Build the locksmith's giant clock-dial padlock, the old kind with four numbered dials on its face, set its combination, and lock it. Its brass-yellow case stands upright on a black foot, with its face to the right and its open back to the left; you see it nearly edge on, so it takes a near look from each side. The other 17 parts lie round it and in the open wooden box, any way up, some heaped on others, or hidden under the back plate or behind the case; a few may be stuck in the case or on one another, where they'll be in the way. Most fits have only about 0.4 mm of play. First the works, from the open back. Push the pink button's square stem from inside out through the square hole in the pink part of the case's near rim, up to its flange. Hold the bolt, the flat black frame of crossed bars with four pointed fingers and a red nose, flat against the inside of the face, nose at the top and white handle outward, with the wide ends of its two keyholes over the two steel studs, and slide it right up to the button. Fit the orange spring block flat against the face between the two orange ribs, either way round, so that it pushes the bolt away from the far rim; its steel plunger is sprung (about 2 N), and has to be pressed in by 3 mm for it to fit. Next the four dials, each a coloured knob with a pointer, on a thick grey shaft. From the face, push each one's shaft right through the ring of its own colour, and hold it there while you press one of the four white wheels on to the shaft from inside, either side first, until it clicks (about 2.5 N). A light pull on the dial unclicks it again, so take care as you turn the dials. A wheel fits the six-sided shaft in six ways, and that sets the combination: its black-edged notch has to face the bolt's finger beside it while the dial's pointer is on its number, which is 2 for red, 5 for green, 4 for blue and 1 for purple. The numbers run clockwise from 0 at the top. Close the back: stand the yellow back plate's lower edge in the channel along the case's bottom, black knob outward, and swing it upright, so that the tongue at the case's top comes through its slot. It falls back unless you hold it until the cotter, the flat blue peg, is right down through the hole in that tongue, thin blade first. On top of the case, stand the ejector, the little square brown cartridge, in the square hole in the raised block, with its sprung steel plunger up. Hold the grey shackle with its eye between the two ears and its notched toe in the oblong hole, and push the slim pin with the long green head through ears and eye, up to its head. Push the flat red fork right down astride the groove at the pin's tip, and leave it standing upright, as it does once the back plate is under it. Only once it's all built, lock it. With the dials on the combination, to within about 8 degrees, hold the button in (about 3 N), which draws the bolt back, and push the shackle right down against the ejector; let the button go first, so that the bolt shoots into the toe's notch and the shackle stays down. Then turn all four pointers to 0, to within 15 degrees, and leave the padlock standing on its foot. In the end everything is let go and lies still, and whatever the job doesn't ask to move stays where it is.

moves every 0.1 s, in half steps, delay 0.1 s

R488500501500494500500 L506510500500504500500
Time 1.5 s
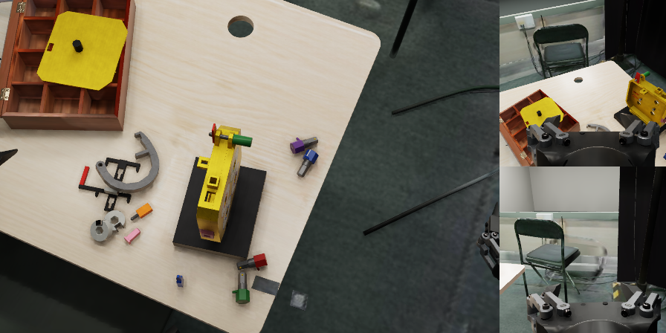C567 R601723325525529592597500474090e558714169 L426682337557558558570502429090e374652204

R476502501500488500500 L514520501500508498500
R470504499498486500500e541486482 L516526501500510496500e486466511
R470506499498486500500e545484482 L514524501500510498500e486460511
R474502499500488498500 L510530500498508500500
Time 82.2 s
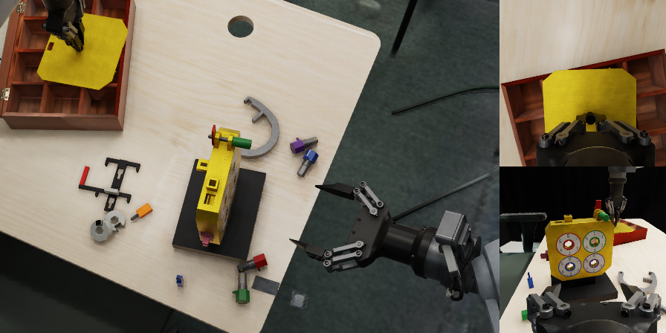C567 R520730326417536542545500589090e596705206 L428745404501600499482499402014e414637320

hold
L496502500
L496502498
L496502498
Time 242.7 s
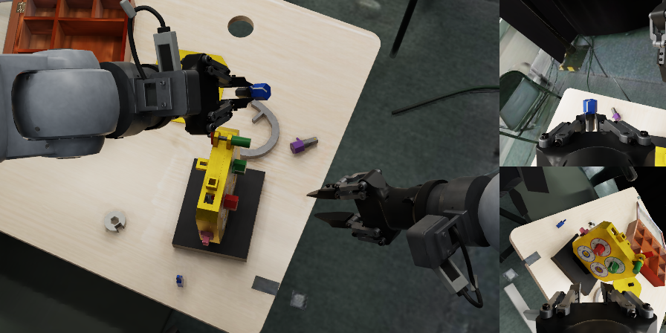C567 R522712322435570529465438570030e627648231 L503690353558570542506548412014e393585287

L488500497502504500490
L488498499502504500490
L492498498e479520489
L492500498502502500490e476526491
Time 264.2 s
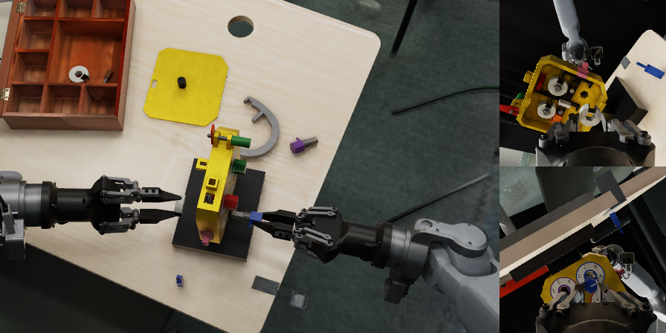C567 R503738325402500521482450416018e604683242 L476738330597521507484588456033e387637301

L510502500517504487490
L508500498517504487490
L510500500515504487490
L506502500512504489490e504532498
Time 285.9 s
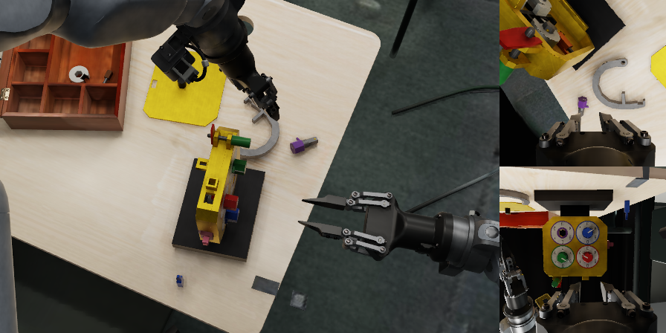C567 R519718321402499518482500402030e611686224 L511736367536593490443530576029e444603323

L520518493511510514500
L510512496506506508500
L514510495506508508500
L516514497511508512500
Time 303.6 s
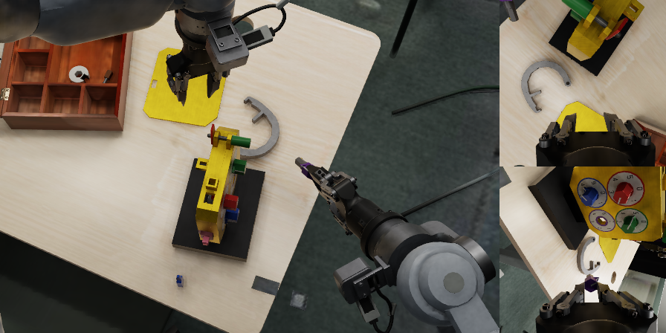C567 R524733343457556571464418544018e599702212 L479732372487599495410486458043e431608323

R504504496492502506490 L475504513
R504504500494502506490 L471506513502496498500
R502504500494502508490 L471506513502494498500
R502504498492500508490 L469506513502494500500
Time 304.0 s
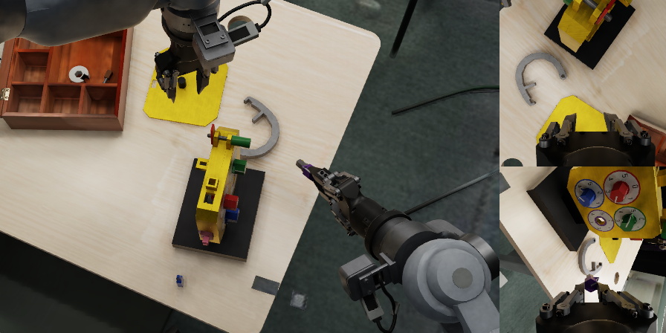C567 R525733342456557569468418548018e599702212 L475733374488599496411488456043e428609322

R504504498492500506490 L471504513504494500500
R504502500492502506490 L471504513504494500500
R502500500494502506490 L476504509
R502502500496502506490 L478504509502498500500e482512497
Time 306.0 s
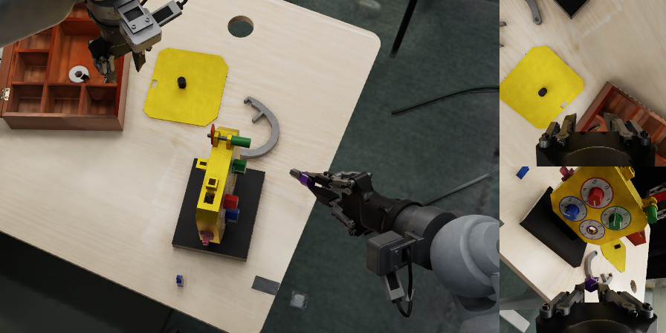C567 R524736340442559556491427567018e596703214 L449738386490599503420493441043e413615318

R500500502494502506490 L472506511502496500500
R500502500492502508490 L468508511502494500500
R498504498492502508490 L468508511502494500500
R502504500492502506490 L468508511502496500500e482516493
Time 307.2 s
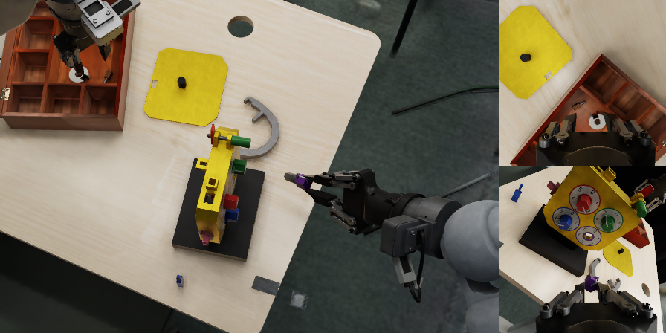C567 R522736340434557549502436577018e596703217 L435741393490599507425497434043e408619316

R500504498492502508490 L468508511
R500504500492502506490 L474508509502496500500
R496504498488502511490 L476510509e490516496
R494502498485502517490 L474516509502496500500e492520498
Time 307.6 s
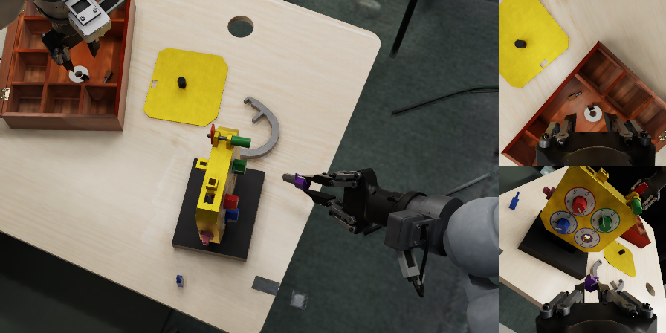C567 R521736339430555546508442581018e594704219 L430742395490599508427499432043e407621316

R498504500483504519490 L474518509500494498500
R498504502481504519490 L484522507
R496506500481504519490 L490526506
R498504502483504517490 L498524502
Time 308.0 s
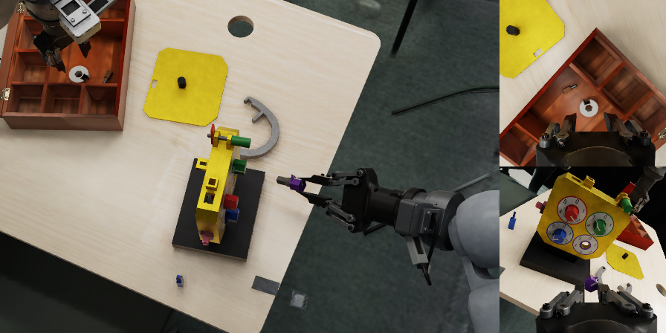C567 R520736339424551541516453587018e592704221 L426746396491599508429499430043e406624316

R498506500479504519490 L496512502
R494504500475504525490 L498504500
R492506502473506527490
R494508500473506525490e501494516
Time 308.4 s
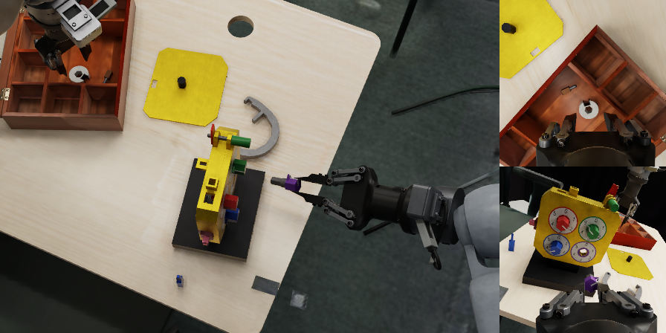C567 R518737339417544536524470592018e590705223 L426748397491599508429499430043e407625317

R494506500473506525490e507490516
R496510498473504523490
R494512496473504525490
R490506500473504527490
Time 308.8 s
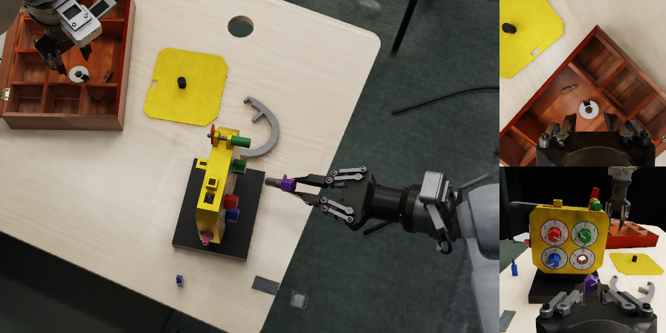C567 R515737338410532531531496595018e589704227 L426748397491599508429499430043e407625317

R494506500471504527490e503490522
R492508500471502525490e507486524
R496514498471500523490
R492510498471500525490
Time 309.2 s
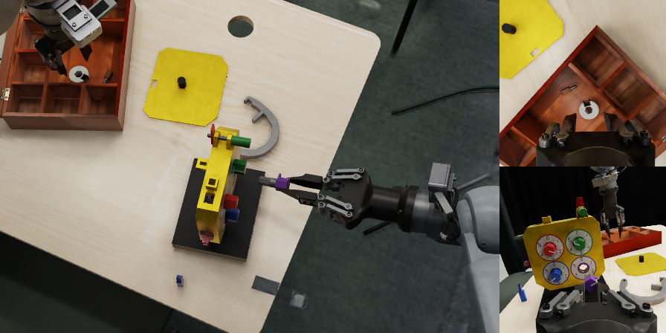C567 R514737338406521527531518593018e587704231 L426748397491599508429499430043e407625317

R492508500473498525490e491490530
R496504502473498527490e496484538
R494512498475496521490
R490514496479496519490
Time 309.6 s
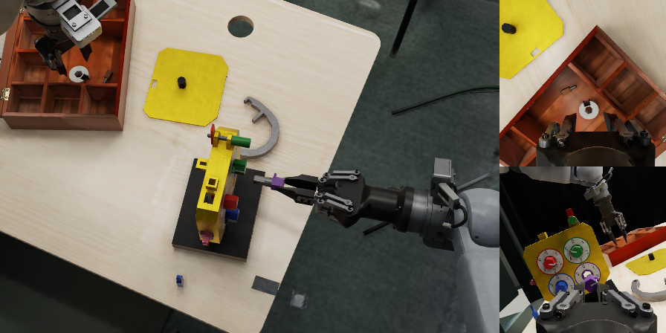C567 R512737338403507523524541588018e585702237 L426748397491599508429499430043e407625317

R492506500485496515490
R494506502492498506490e505484522
R494504504e517484511
R494510496
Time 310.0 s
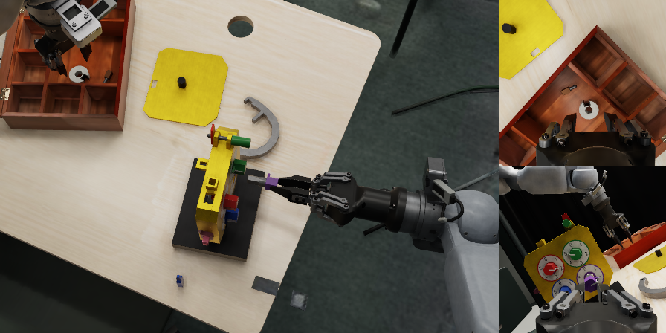C567 R510737339402500521518550585018e582701242 L426748397491599508429499430043e407625317

R492506498
R492502500
R490502500e512490505
R488502499e514488507
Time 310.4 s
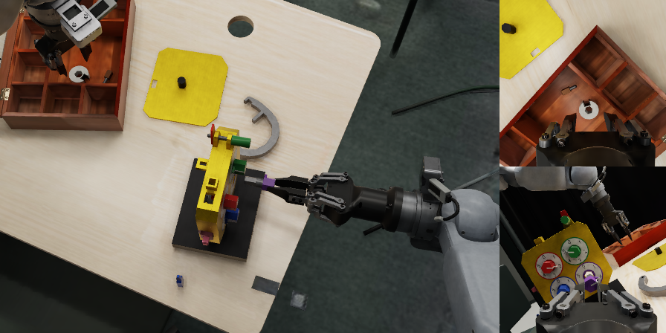C567 R508738339402500521518550585018e583700243 L426748397491599508429499430043e407625317

R492508496
R492504498
R496500500
R496500498
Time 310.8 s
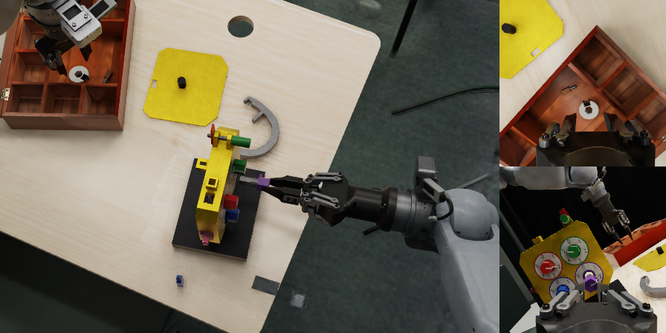C567 R507738339402501521519550585018e584698244 L426748397491599508429499430043e407625317

Re508494504
Re508494504
R502504498
hold
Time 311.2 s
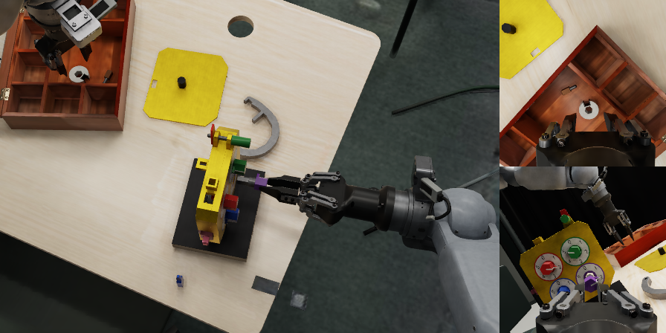C567 R506738339402501521518550585018e585698245 L426748397491599508429499430043e407625317

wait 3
L500504502
L500508502
L500510502
L500508502
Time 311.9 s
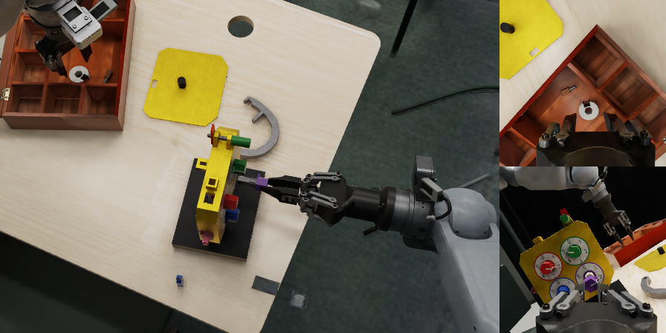C567 R506738339402501521518550585018e585697245 L426750397491599508429499430043e408626317

L500508502
L500508502
L500508502
L500508504
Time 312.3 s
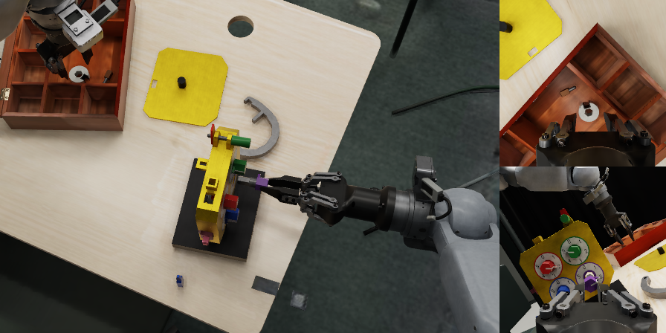C567 R506738339402501521518550585018e585697245 L426751397491599508429499430043e408627317

L500506502
hold
hold
hold
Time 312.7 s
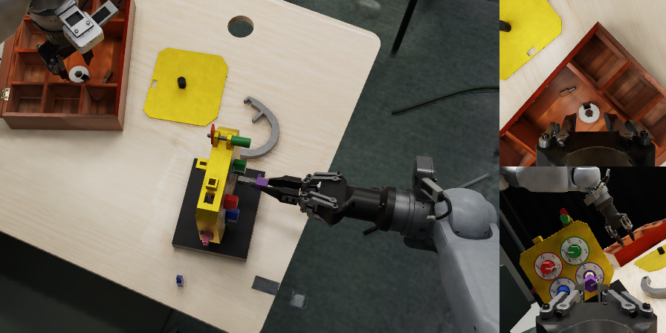C567 R506738339402501521518550585018e585697245 L426752397491599508429499430043e409628318

hold
L500504502
L500508502
L500508502
L500508502
L500508502
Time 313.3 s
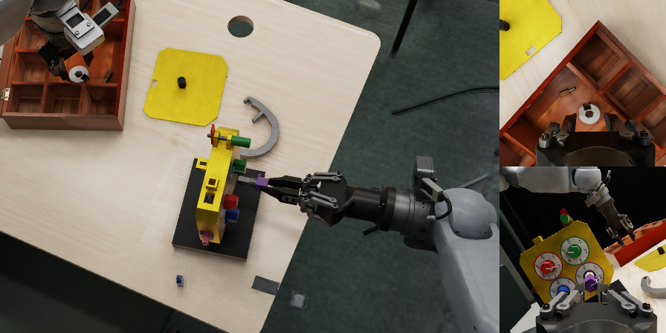C567 R506738339402501521518550585018e585697245 L426754397491599508429499430043e410628318

L498508500
L500508502
L500508502
L500508502
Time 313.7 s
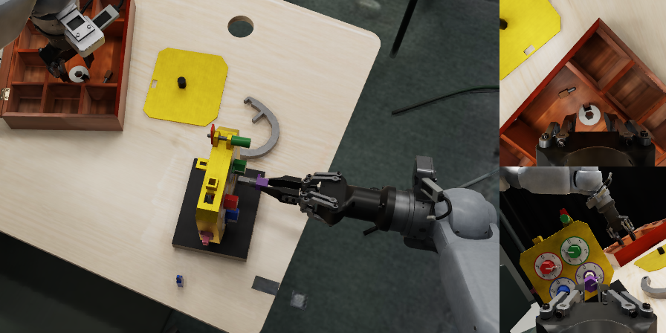C567 R506738339402501521518550585018e585697245 L425756397491599508429499430043e410629319

L498504500
hold
hold
hold
L500500502502500502460
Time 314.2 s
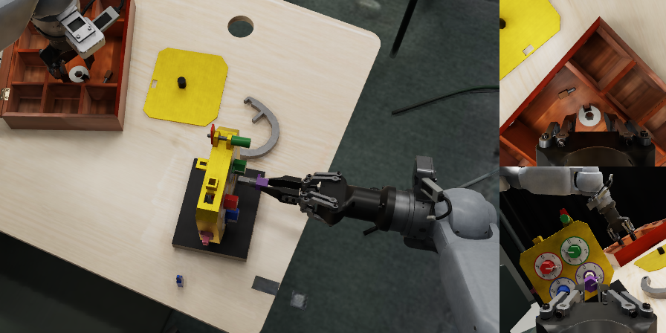C567 R506738339402501521518550585018e585697245 L425756397491599508429499430043e411630319

L500500502502500502460
L502500498500500500467
L500500498500500500467
L500500498500500500467
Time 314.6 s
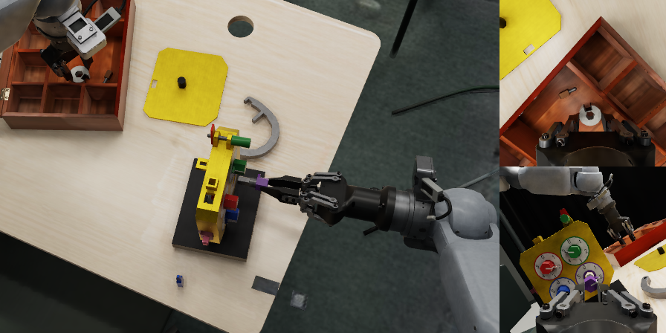C567 R506738339402501521518550585018e585697245 L425756397490599509429499430033e410629319

hold
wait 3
L498474500
L500450500
L502428504502504494490
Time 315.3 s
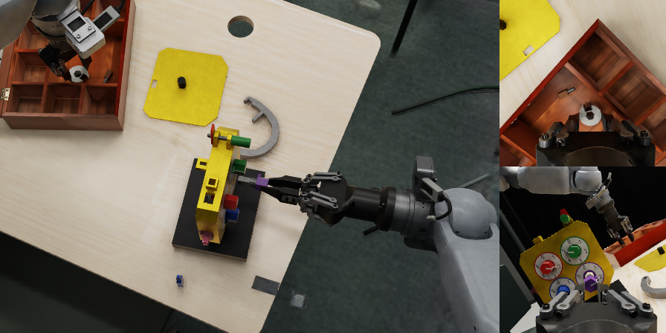C567 R506738339402501521518550585018e585697245 L425753397490599509429499430033e409628318

L504422502505508488490
L506442498507510484490e438486459
L518468489507512482490e444500460
L525488483507510482490
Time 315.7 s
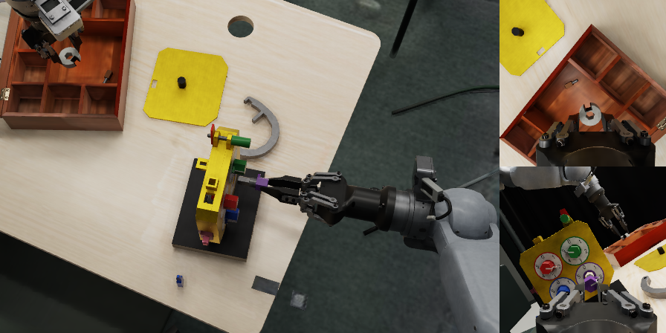C567 R506738339402501521518550585018e585697245 L425741397499599513425507434033e400623311

L527494479507510482490
L529496477505510484490
L521496481503508488490
L523496483505510486490
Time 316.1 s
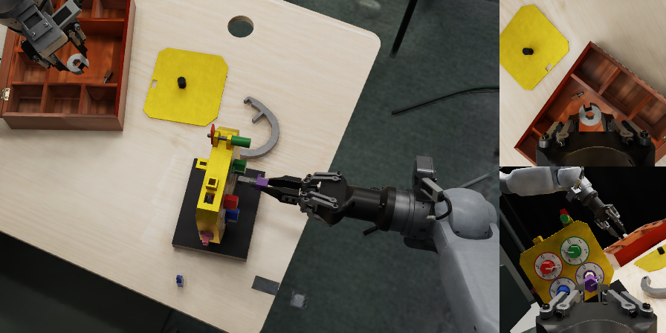C567 R506738339402501521518550585018e585697245 L430740393511598517422519440033e391624305

L525496481507510484490
L523498477507510484490
L527496479507510484490
L525498479505510484490
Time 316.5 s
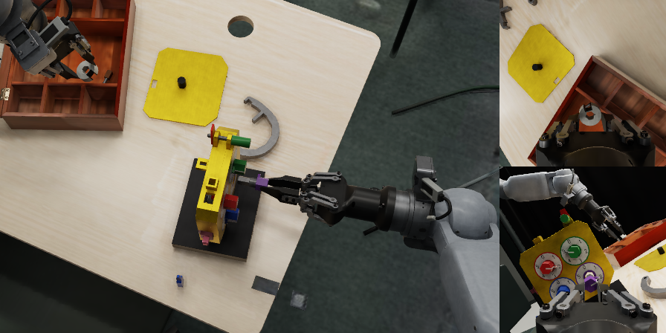C567 R506738339402501521518550585018e585697245 L435740389524595521421532448033e385626298

L525498479505510484490
L523498479507510484490
L523500475507510484490
L523500475505510484490
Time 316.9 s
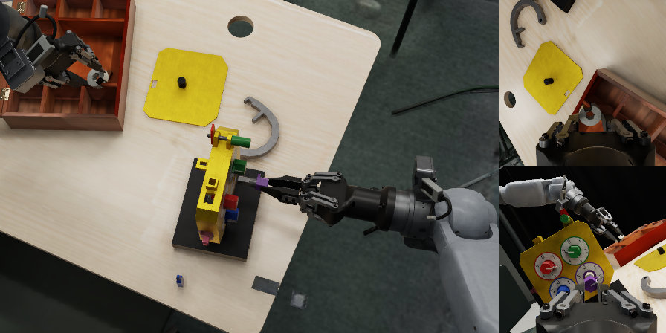C567 R506738339402501521518550585018e585697245 L440739385537590524422544455033e381627293

L523500477505510486490
L521500477505510486490
L523500475505510484490
L521502477505510484490
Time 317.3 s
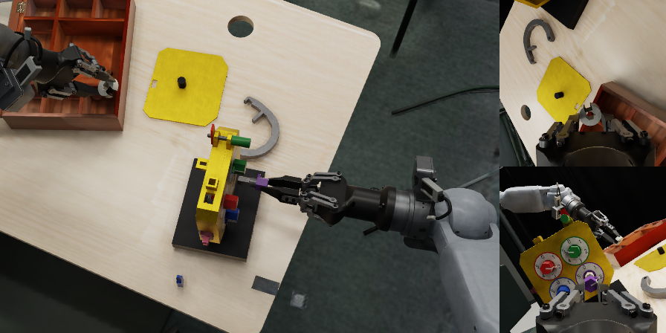C567 R506738339402501521518550585018e585697245 L444739382547585525424553462033e378629290

L519504475505510486490
L519504475505510486490
L519504475505510484490
L519504475505510486490
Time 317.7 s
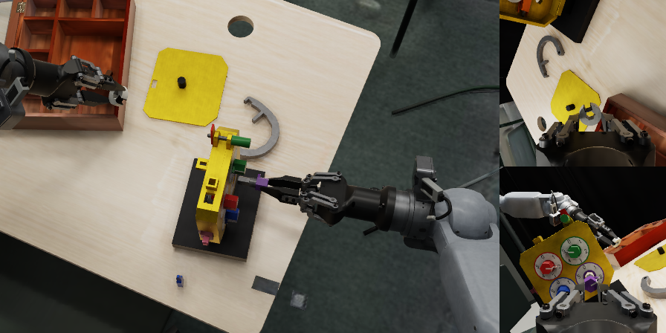C567 R506738339402501521518550585018e585697245 L449738377559577525429564471033e377630287

L515504475505508486490
L517502477505508484490
L517506475505510486490
L515506477505510488490
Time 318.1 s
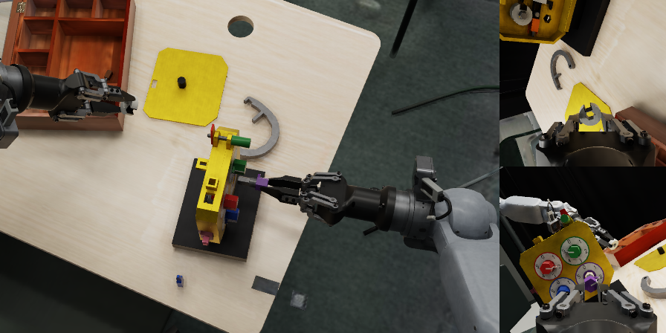C567 R506738339402501521518550585018e585697245 L454738373569568524435573479033e376631287

L517504479505510486490
L517506479505508486490
L515508479505508486490e504512508
L517506477505510486490
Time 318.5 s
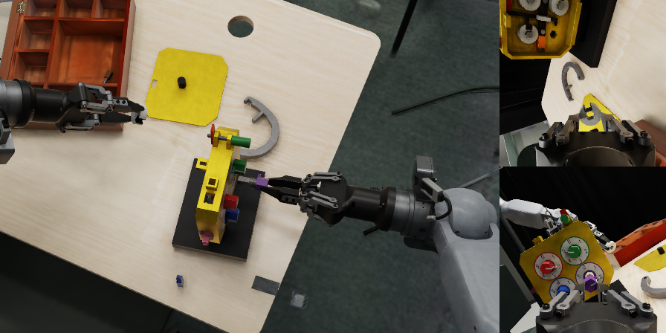C567 R506738339402501521518550585018e585697245 L458738368578559522442581487033e377632289

L517504481507510486490
L517502481507510486490
L515506479505508486490
L515508479505508486490
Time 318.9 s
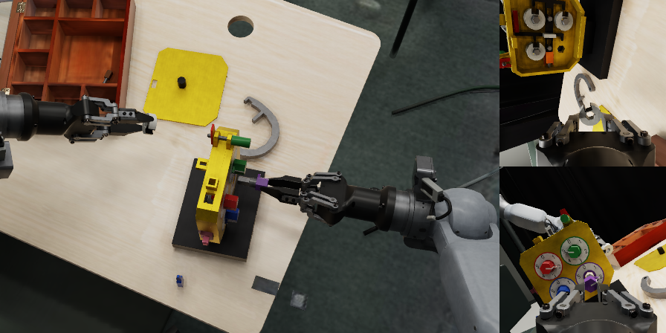C567 R506738339402501521518550585018e585697245 L463737364586548519452587496033e379634291

L517508477505510488490
L517506477505510488490
L517506479505510486490
L517508479505510486490
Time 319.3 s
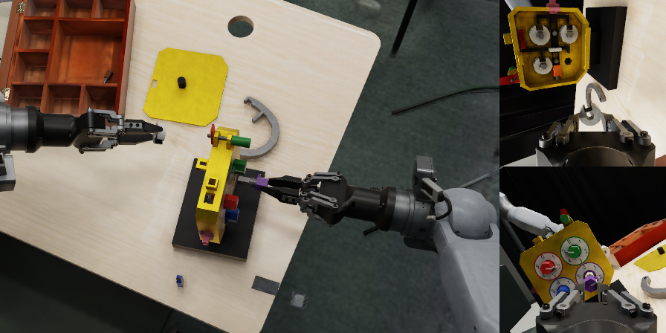C567 R506738339402501521518550585018e585697245 L467737360592537515462592503033e383637296

L515508479505510488490
L515508479505510488490
L517506479507508486490
L517508479507510486490
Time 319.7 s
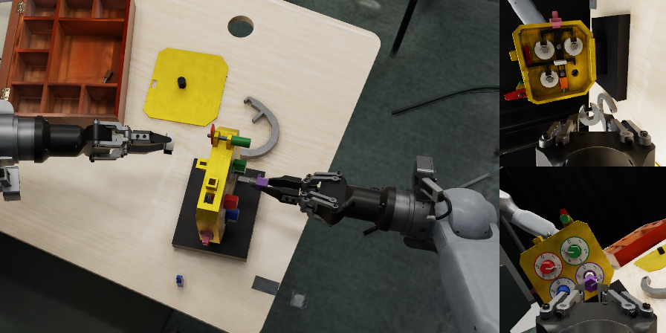C567 R506738339402501521518550585018e585697245 L472737355596525509474596511033e388642301

L517506479505510486490
L519506483505510486490
L517506481505508486490e514540505
L510506490504504494490e504528496
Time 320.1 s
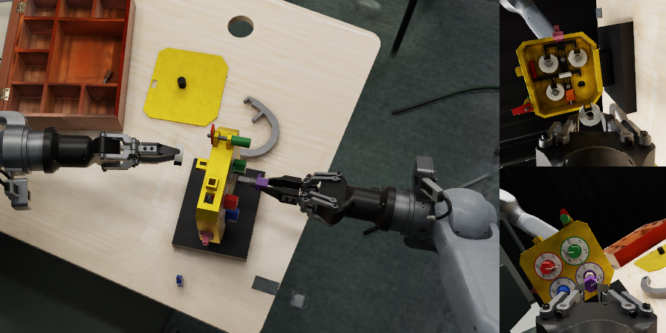C567 R506738339402501521518550585018e585697245 L476737350599514502486598517033e393648304

L508502494504504494490
L514500491506506490490
L517504485506508490490
L511506487506506490490
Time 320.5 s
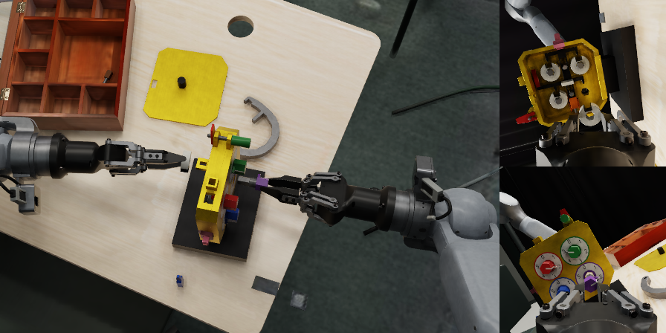C567 R506738339402501521518550585018e585697245 L478737347600508498493598520033e395653305

L510504492506504492490e506532492
L510506492504504494490e499530488
L508500498502502494490
L508502498502504494490
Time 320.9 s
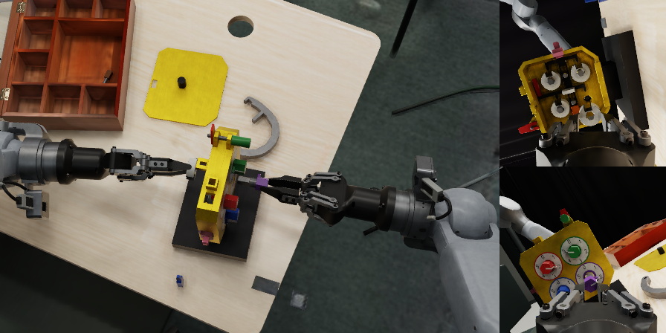C567 R506738339402501521518550585018e585697245 L480737345600503495498597523033e396658304

L510504498504504494490e489548468
L508502504504500492490
L508500504502500492490
L504500506
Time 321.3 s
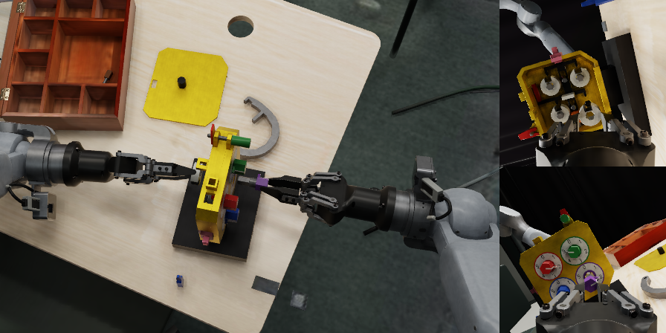C567 R506738339402501521518550585018e585697245 L482738343600499491503597524033e395666299

L502496508
L504498506
L510502500
L512502497
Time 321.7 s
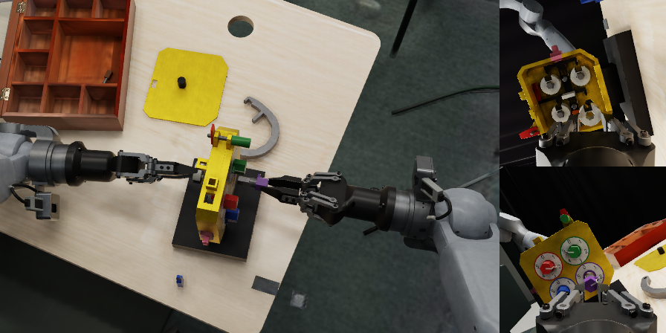C567 R506738339402501521518550585018e585697245 L483738344600497492505597525033e394670296

L512500497
L512500499
L512502499
L510500500
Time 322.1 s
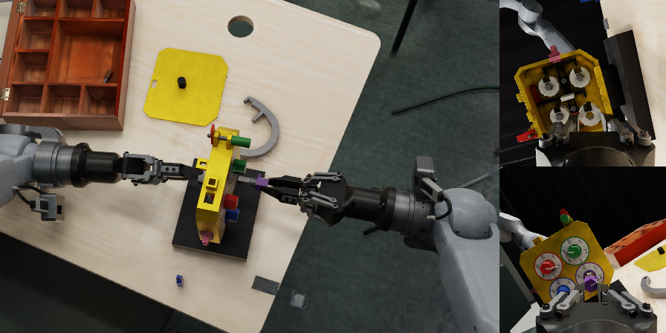C567 R506738339402501521518550585018e585697245 L485738343600497492505597524033e394670296

L506500500
hold
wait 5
R498500500498500502490
hold
